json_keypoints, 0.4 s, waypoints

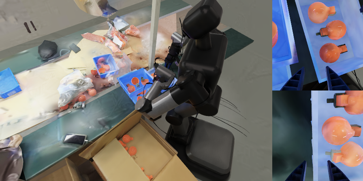R 215 -287 103, 11 20 -97, 47 85 23, 31. L 216 -70 168, 21 -48 -85, -67 -70 23, 31. Camera 49 744 1148, 24 -54 -81, -91 -41 0
{"right": {"points": [201.2, -311.3, 219.4, 202.9, -309.1, 96.7, 227.0, -265.5, 108.5]}, "left": {"points": [190.8, -13.0, 270.1, 198.7, -88.4, 173.6, 233.2, -52.3, 161.8]}}

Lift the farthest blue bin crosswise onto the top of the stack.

{"right": {"points": [203.4, -306.7, 191.4, 204.5, -304.8, 68.7, 229.0, -260.7, 80.5]}, "left": {"points": [185.9, -32.6, 173.9, 193.3, -107.9, 77.2, 228.3, -71.4, 65.3]}}
